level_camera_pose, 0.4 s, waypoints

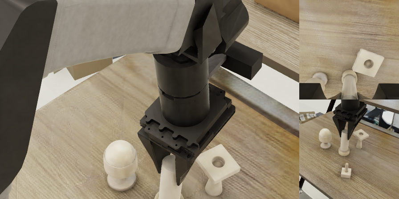R 26 510 380, 12 99 13, 78 -1 -63, 26. Camera 590, 0 71 71, 100 0 0
R506627345512599513578499437026

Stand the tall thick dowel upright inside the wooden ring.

R505628343518597519578498437016
